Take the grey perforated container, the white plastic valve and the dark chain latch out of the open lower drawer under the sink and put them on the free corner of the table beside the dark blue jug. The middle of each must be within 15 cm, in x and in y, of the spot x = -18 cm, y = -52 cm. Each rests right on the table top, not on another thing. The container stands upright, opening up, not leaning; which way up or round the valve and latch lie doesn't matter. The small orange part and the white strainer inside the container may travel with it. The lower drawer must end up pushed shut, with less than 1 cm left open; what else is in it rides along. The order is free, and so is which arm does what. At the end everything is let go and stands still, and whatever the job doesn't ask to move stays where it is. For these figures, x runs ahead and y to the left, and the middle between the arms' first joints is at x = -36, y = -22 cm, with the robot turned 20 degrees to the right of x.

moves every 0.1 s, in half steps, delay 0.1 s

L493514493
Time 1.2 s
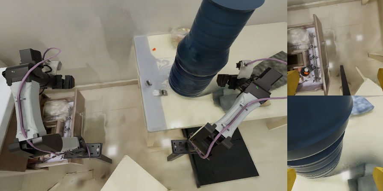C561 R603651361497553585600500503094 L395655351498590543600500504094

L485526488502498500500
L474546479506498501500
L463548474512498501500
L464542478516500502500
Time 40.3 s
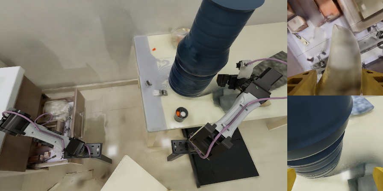C561 R603651361497553585600500503094 L344764306473596505534504594050

L616416528495522493500
L618416529493524493500
L620418525493524491500
L623422519491524491500
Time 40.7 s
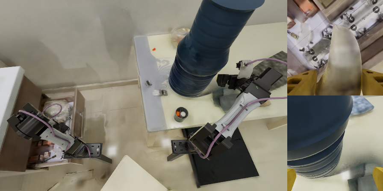C561 R603651361497553585600500503094 L360748316472595512550504587050

L627426512487522489500
L630430504483522488500
L629430498481520488500
L619422501481518492500
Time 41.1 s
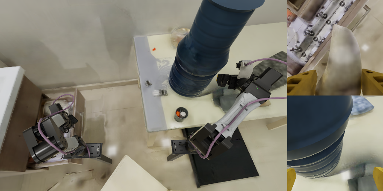C561 R603651361497553585600500503094 L378735325476595519567502574050

L608416506482516496500
L606416503484516498500
L602420501484516500500
L587432495486512502500
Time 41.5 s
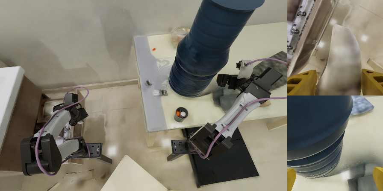C561 R603651361497553585600500503094 L399721332483596521581502559050

L569442493489508505500
L559454492489508507500
L535468490491502507500
L539468496493506507500
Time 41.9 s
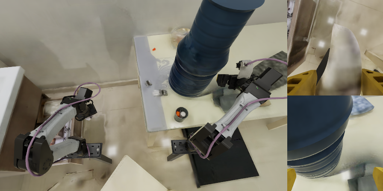C561 R603651361497553585600500503094 L414712334486597521588502548050

L544464501495510508500
L560458506495516508500
L544466505497510506500
L542470504497510506500
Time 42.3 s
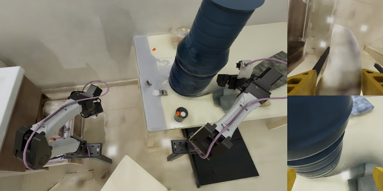C561 R603651361497553585600500503094 L424708336488597521592503539050

L548474501497512508500
L564470505497520508500
L548474505499514506500
L544476505501514506500
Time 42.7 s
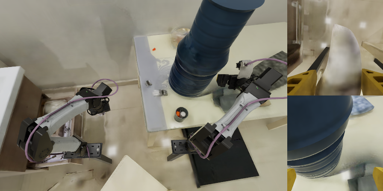C561 R603651361497553585600500503094 L435704338490597522596503528050

L548480501499516508500
L568478503499522508500
L550482503499516506500
L548484503501514506500
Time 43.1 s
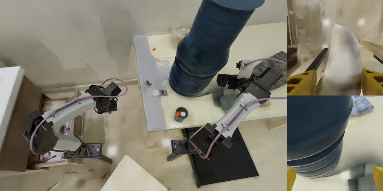C561 R603651361497553585600500503094 L446702338492597523599504517050

L552488504501516506500
L570488503501522506500
L550490503501516506500
L548492503501516506500
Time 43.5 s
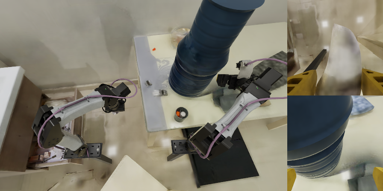C561 R603651361497553585600500503094 L457702339494597523600504506050

L554494502501520506500
L572496502501526506500
L581502497501530506500
L581504499502530504500
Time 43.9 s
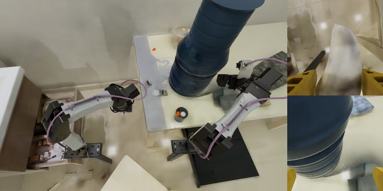C561 R603651361497553585600500503094 L468702339496597524600505495050

L576506500502528504500
L579510498502528504500
L581512497502530502500
L577514494502530502500
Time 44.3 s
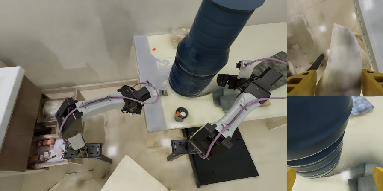C561 R603651361497553585600500503094 L482705338499597524598505481050

L577516492502530502500
L579518490502530502500
L577520490500528502500
L577522490500528502500
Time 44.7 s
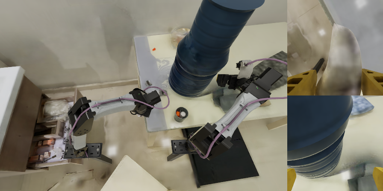C561 R603651361497553585600500503094 L495709337503597525594506466050

L577524490500528502500
L574520490500528502500
L570532487500526502500
L562538487500524502500
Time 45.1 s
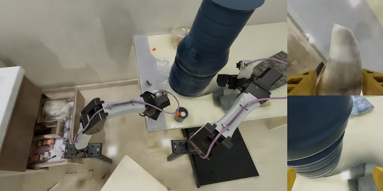C561 R603651361497553585600500503094 L508713335507597525589506454050

L551540489500520504500
L539540490500514504500
L527534493500510502500
L519530494500508500500
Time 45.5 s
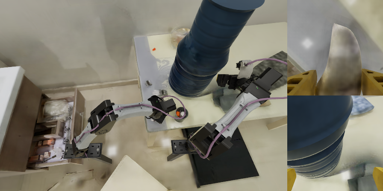C561 R603651361497553585600500503094 L516721333508597524584506446050

L515526496
L508522497
L503524494
L499526494497504506500
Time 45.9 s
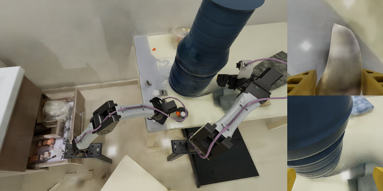C561 R603651361497553585600500503094 L519723333510596524583505445050

L497528494497502506500
L495532493497502506500
L495530491497502506500
L495526491497502506500
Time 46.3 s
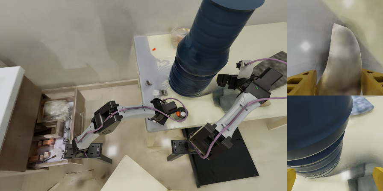C561 R603651361497553585600500503094 L520726333511596524583505445050

L493520493497502506500
L491518493497502506500
L488514495497502506500
L488514495497502506500
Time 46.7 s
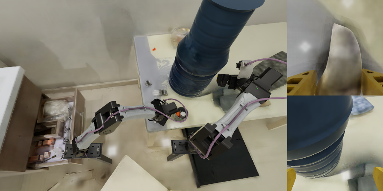C561 R603651361497553585600500503094 L521727333511596524583504444050

L488514495497502508500
L488512495497502508500
L488512495497502508500
L488512495497502506500
L488512495499502506500
L488512495499502508500
L488510495499502508500
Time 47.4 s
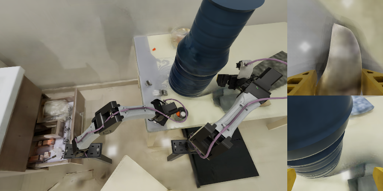C561 R603651361497553585600500503094 L521727333511596524583504444050

L488510495499502508500
L488510497499500508500
L488510497499500506500
L488510497499500508500
L488514497499500508500
L488520497499502508500
L488518497499502508522
L488516497499500506522
L488516497499500506514
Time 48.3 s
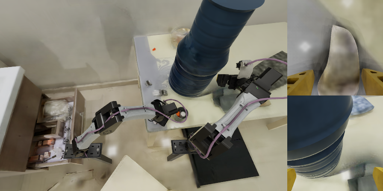C561 R603651361497553585600500503094 L521728332511596524583504444064

L486516497497500508500
L486514497497502508500
L486514497497502508500
L485492492499500506500
L485472490501500506500
L481434486506500503500
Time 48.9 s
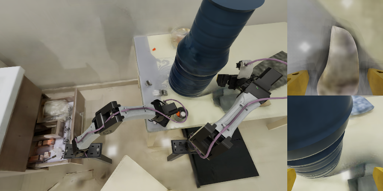C561 R603651361497553585600500503094 L521728332511596524583504444071

L480396482510502499500
L453376491513488495500
L423374504515472494500
L396420517512460499494
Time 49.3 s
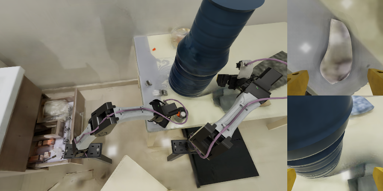C561 R603651361497553585600500503094 L519717329513596526583504444071

L385468526510454505494
L398500531505456507495
L402508536506456505494
L407498538508454501495
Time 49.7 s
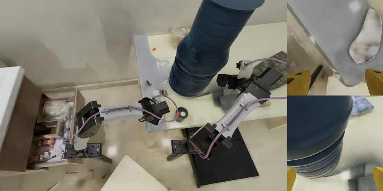C561 R603651361497553585600500503094 L504713330507595530591506460064

L418486533508458497500
L416482535510458497495
L412486533510456497495
L414492529508460499500
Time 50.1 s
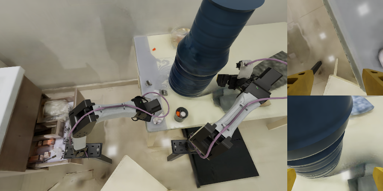C561 R603651361497553585600500503094 L492715334501595532597507478057

L410494529508458501500
L408496528508456501500
L413496523508460501500
L407498520508458503494
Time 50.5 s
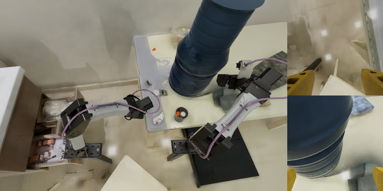C561 R603651361497553585600500503094 L480717337494594532600507498056

L403498520510458503494
L410498518508460503495
L404500516508460503494
L404502514508458503495
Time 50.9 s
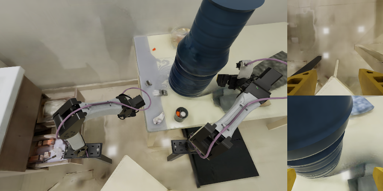C561 R603651361497553585600500503094 L468719339489594532598506517048

L406502510508462505500
L405502508508460505500
L403504506508460505500
L405506504508462505500
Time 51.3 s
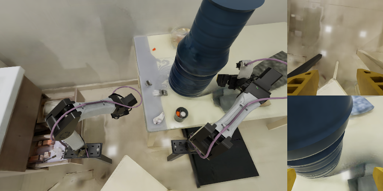C561 R603651361497553585600500503094 L456721340483594530593506535045

L401506499507460507494
L402508498507460507494
L404508496505462507500
L400510493505462507500
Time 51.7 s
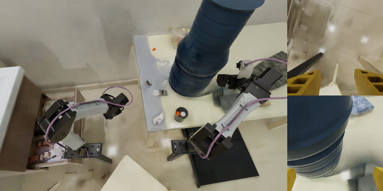C561 R603651361497553585600500503094 L442724340477593527585506553040

L401512489505462507500
L403512488505462507500
L403512484505464509495
L403514484505464509495
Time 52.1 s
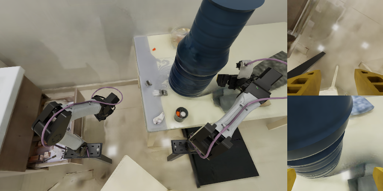C561 R603651361497553585600500503094 L429728339471593523573506568039

L402516479503464508500
L400516477503464508500
L402518473503464508500
L404518472503466508500
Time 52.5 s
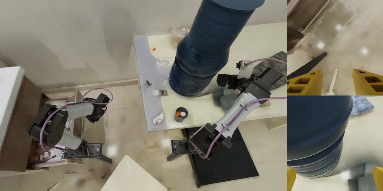C561 R603651361497553585600500503094 L415732336467593517558506581035

L430510478503478508500
L430510478501480508500
L426512474501480508500
L411520464499474510500
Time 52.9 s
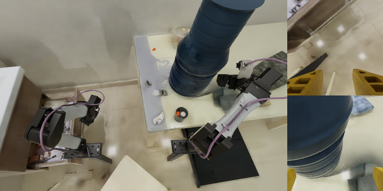C561 R603651361497553585600500503094 L404735333464592513544504589035

L429516468497480510500
L431514470499482508500
L427518468499482508500
L416524455495478508500
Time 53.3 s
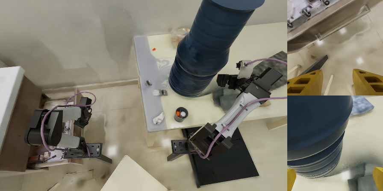C561 R603651361497553585600500503094 L393738329462592509531504595035

L436520461495484508500
L437520465495486508500
L434522463495484508500
L423528451493480505500
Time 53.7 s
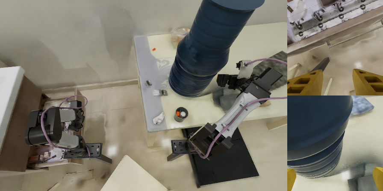C561 R603651361497553585600500503094 L383742323460591504518504598035

L440522459493486505500
L442522464495488506500
L437522465498486504500
L426528456496480504500
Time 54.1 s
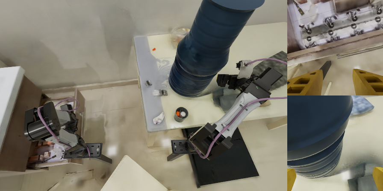C561 R603651361497553585600500503094 L372746317458591497505505600035

L444524464496486502500
L445522470498488502500
L436522475500486502500
L423526468500480504500
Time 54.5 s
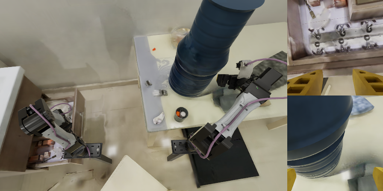C561 R603651361497553585600500503094 L363751310459591490493507599035

L438520477500486504500
L442524476502488504500
L441532470500486504500
L434542459500480502500
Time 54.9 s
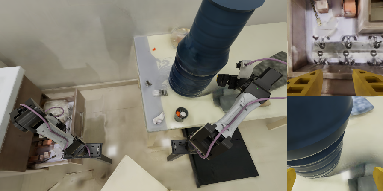C561 R603651361497553585600500503094 L354755306459590486482507598035

L449532470500486502500
L453534473499486506500
L457544469497486506500
L456556459497482506500
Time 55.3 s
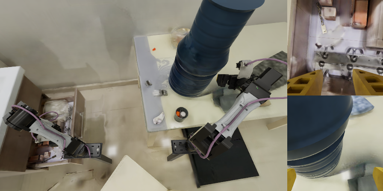C561 R603651361497553585600500503094 L345762301459590482472506596035

L461562454495482506500
L463560456495482510500
L468550462495486510500
L476544465495488510500
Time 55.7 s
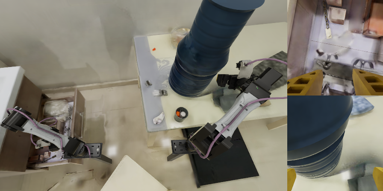C561 R603651361497553585600500503094 L341773295461589478462506592035

L482536466493490509500
L485534468493492509500
L491530469491492507500
L495518475491494505500
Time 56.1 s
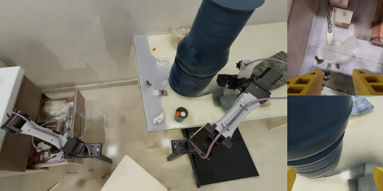C561 R603651361497553585600500503094 L338780292459588476458505591035

L494514477492494503500
L496512477494494503500
L501516474492494501500
L505518470492494499500
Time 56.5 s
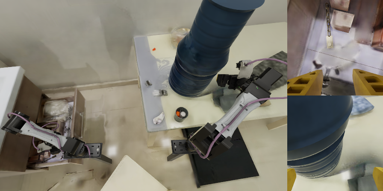C561 R603651361497553585600500503094 L336782291456587476457504590035

L505518472492494499500
L505518474492494499500
L505512476492496499500
L506508479492496499500
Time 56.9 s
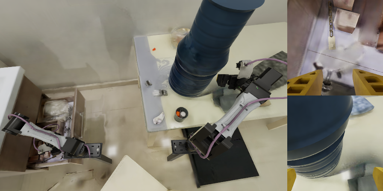C561 R603651361497553585600500503094 L336785290456586475455503589035

L508504479492496499500
L508504481492496497500
L510504479490498497500
L510504479490498497500
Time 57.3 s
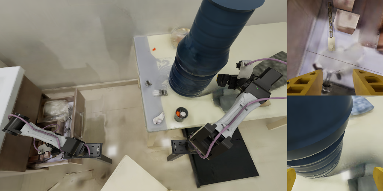C561 R603651361497553585600500503094 L336785290456586475455503589035

L510504479490496497500
L512504479492496497500
L512504481492496495500
L512504481492496495500
L512504481492496495500
L512504481492496495500
L512504481492496495500
L505514474492496495500
L497524472492498495500
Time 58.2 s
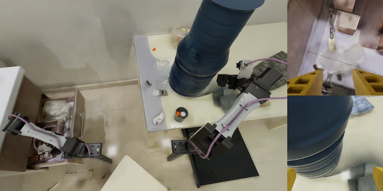C561 R603651361497553585600500503094 L336785289455586474455504589035

L482544464494498495500
L470558461
L467562468
L468560480
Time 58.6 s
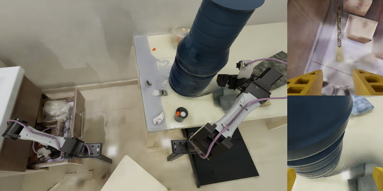C561 R603651361497553585600500503094 L332792284458585470452507587035

L476550495500508498500
L481544504502508498500
L496532504502506498500
L506524505
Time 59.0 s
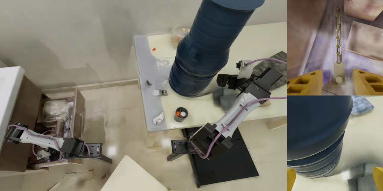C561 R603651361497553585600500503094 L327800282457585469452508588035

L512518503
L512520503
L516524504
L520528504503504494500
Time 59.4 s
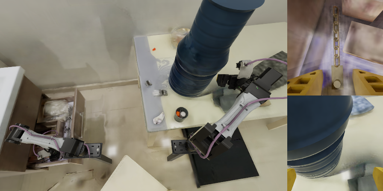C561 R603651361497553585600500503094 L326801282455584470453506588035

L524528505503504492494
L528528505503504488494
L532530503501504486488
L534530504502504484488
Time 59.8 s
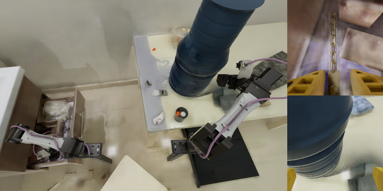C561 R603651361497553585600500503094 L324801282452582470452504588028

L538530502502504484488
L540530502502504484489
L542530500502504482491
L542530500502504482493
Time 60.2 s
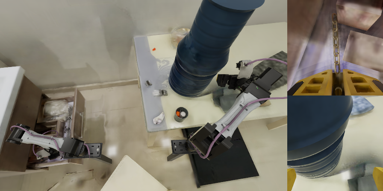C561 R603651361497553585600500503094 L323801282451582470452503588012

L544514501502504482495
L544496503502504482495
L543464509502504482504
L541432514502504484500
